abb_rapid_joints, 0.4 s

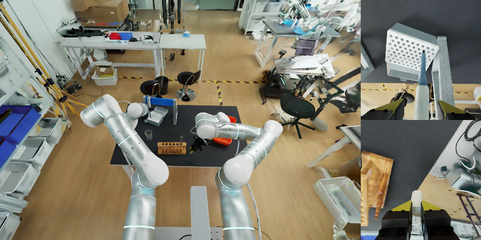R joints -84 48 -3 137 104 152 64, 531 -47 146, -23 55 -80, -93 -36 2, 12. L joints 129 52 41 92 59 101 71, 905 325 212, 70 -5 -72, 6 100 -1, 39. Camera -80 48 1269, 63 -1 -77, 1 -100 2
T_ROB_R: MoveAbsJ [-83.6,48.5,-3.4,136.8,103.8,152.2,63.8], vmax, fine, tool0;
T_ROB_R: g_MoveTo 12.3;
T_ROB_L: MoveAbsJ [128.8,52.3,41.3,92.3,59.3,101.2,71.2], vmax, fine, tool0;
T_ROB_L: g_MoveTo 39.3;

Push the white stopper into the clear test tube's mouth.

T_ROB_R: MoveAbsJ [-84.5,44.3,12.6,136.8,108.0,159.2,77.2], vmax, fine, tool0;
T_ROB_R: g_MoveTo 0.0;
T_ROB_L: g_MoveTo 40.1;
